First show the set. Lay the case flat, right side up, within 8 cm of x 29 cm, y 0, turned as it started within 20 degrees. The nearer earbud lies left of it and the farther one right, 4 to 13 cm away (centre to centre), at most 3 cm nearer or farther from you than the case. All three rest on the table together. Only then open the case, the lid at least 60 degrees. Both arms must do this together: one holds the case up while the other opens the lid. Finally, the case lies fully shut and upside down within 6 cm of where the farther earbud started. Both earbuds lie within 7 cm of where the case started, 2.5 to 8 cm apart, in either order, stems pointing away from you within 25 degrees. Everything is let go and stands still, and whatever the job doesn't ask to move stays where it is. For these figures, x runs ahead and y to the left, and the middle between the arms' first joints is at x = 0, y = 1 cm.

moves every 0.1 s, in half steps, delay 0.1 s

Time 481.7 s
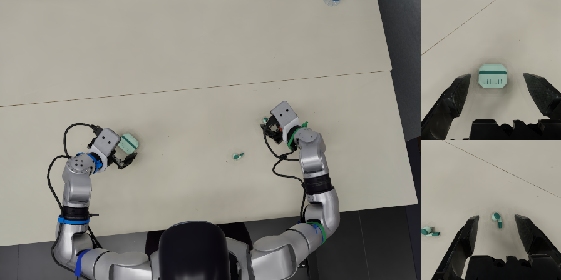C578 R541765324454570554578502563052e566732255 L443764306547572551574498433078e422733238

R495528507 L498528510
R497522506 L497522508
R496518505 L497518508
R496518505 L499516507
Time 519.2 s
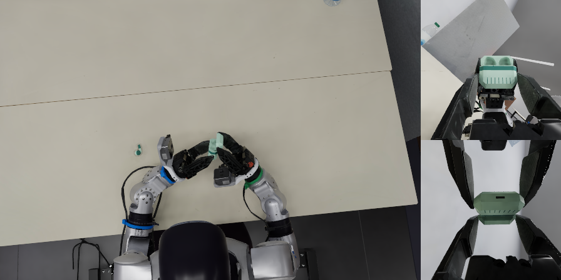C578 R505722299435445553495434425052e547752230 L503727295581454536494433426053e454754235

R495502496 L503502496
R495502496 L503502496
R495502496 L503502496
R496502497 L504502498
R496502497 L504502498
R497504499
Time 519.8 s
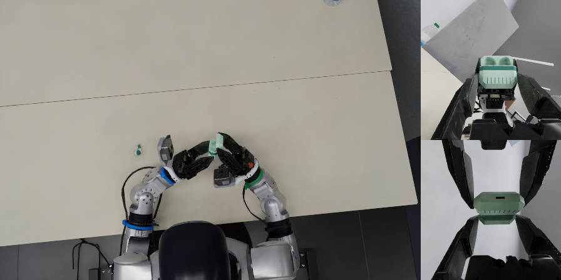C578 R505722299435445553495434425052e548752230 L503726294581453536494433426053e453754235

R497504499
R497504499
R497504499
R497504499
R497504499
R497502499
R497502499
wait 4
R496502500497490490490 L500500500500508509490
R493502499499480480490 L498500501500516518490
R493502499497474472490 L498500501500522522490
R493502499495474473490e558466542 L498502501498524522490
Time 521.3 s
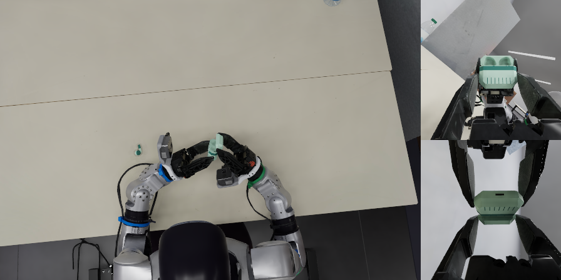C578 R504721298428450548495435424052e552750232 L503726294586459530495435424054e451753238

R493504499494472471490e556460543 L498502501496524522490
R493502499495472473490 L496500502496522522490
R493502499495474473490 L495500503496522522490
R495502498495474473490 L496500502496524522490
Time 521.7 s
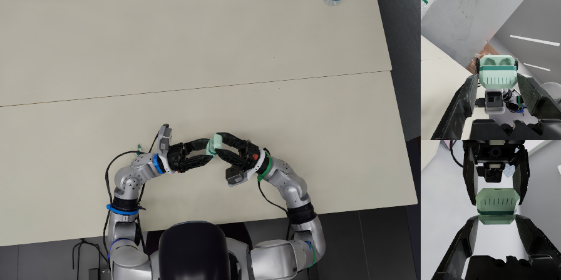C578 R503722298412468534495434425052e562742241 L502726295595475517496434425054e444747247

R495502498497474472490 L498498501498524522490
R497502499497474472490 L498498501498522522490
R496502497497472472490 L498498501498522522490
R496502497494472471490 L497496504498522522490
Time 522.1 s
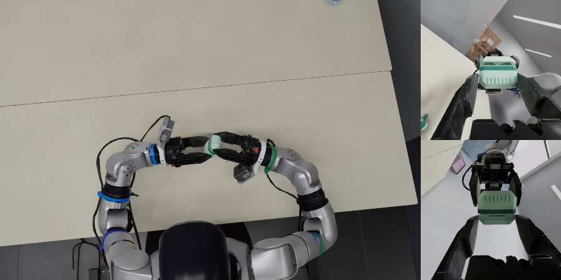C578 R502723298403486519495434425052e567735248 L501726295599490503496434425054e441741254

R497500499496484484490 L499496503496516513490
R501498502497494495490 L499496503496508505490
R501496502 L499494503
R501492502 L499490503
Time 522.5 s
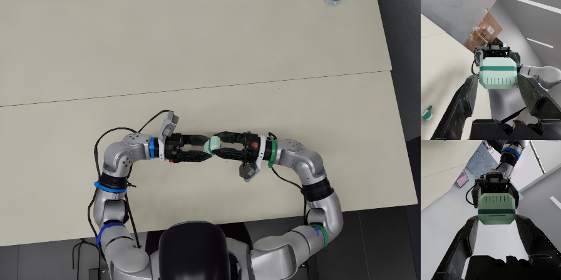C578 R502725298401494512495432427052e568731252 L501727295600497496495432427054e440736258

R501488502 L499488503
R501488502 L499488503
R501488502 L499488503
R501488502 L499488503
R501488502 L499488503500500496520
R501488502 L499488503500500496520
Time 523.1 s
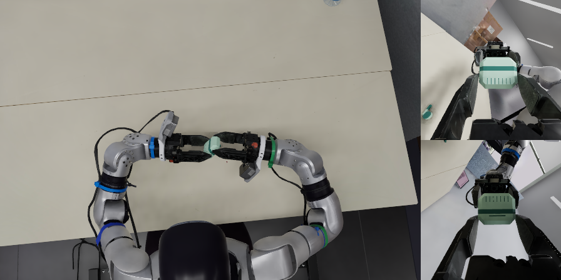C578 R502725297401495512495432427052e568731252 L502727295600497496495432427055e440736258

R502484504 L497486504502500495515
R503484505505500504490 L496486505
R503486505505502504490 L496486505
R504488507 L496486505
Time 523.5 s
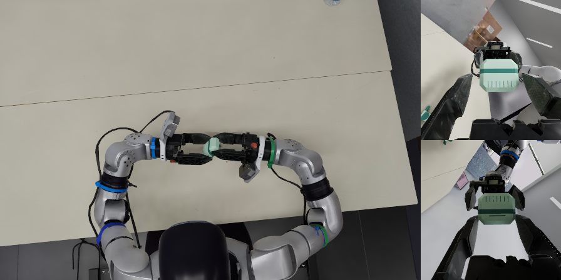C578 R501725297401495511496432427052e568731253 L502727295600497496495432427072e440736259

R504490507 L496486505
R505490506 L496486505
R505490506 L494486505
R531498508499504503490 L477494508
R560508512496506505490 L457504509
R564514519483516507490 L456524514505498506500
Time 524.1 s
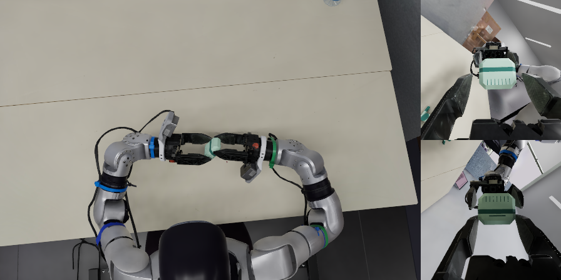C578 R504725297401494511496430428052e568731252 L500727295600496495494433426072e439736259

R551510521474522511490 L465538516512500514500
R539502518469524514490 L479540516517502520500
R535502520467526515490 L485536515521502523500
R533502521466526513490 L491534514521504523500
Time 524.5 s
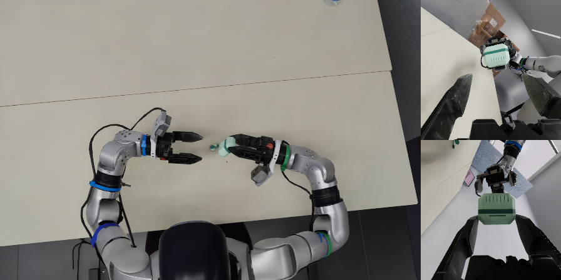C578 R512730299403493524492419442052e571731246 L496733296600506494499438421072e436734258

R533504521466526513490 L494534514521504523500
R533504519465526516490 L497534515519502524500
R533506521465526516490 L497534515520502526500
R532506522465526516490 L497532515522502525500
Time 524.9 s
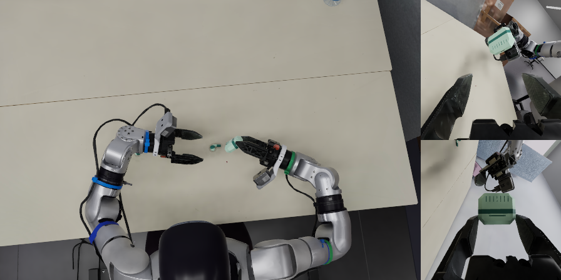C578 R517734302409495541490406467052e572731241 L496741298597524491505450413072e436732260

R531506525467526515490 L498532517522502525500
R531508525465528516490 L499532516521502523500
R533508524465528516490 L502530517521502523500
R530510523465528516490 L504530516521502523500
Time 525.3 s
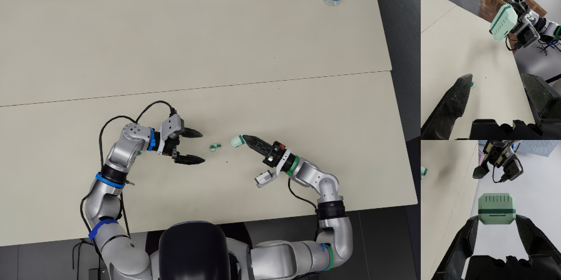C578 R522737305417501555493401491052e572731237 L497747299592539492508462408072e437731261

R529510521464526514490 L504530516524502524500
R529512521464526514490 L504528516524502524500
R526514520464526514490 L507528517524502524500
R527516522464526514490 L507526517524502524500
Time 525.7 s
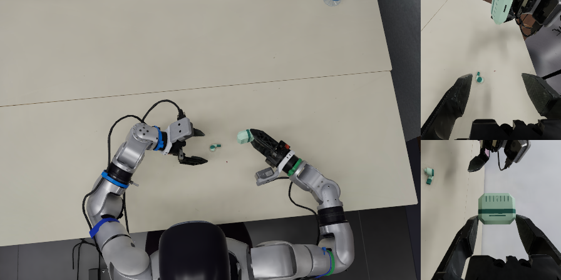C578 R526740308426509566500401514052e573731234 L498753301585553495510476403072e439730262

R526518520464526512490 L507526517522502525500
R528520519462526513490 L505526518522502525500
R527520517462526513490 L505524518522502525500
R527522517464526512490 L505530518521502523500
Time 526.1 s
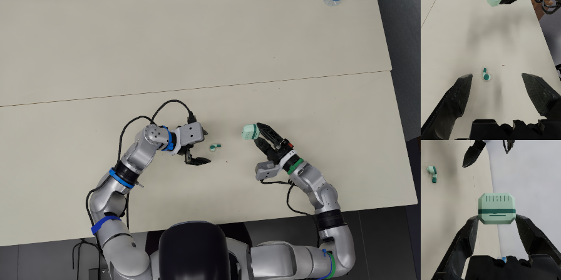C578 R530744311435520573511407535052e573731233 L500759302576566500509490401072e441730264

R527524517463526510490 L507534519519502519500
R527524517463526510490 L502522517513500511500
R527524517461526511490 L498506517507498505500
R525524518463526510490 L494496514
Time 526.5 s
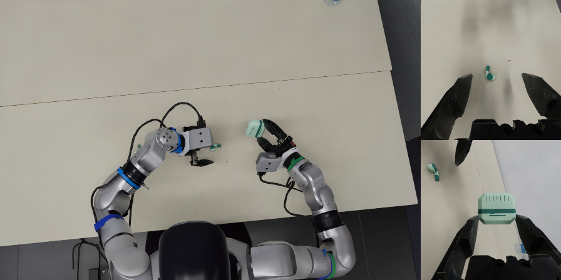C578 R534749314444534576524419554052e573731233 L502764302570572503506498400072e443730265

R524526517463526510490 L494494514
R526528516463526510490 L493492513
R526528516463526510490 L493492513
R525530514462526509490 L495492512
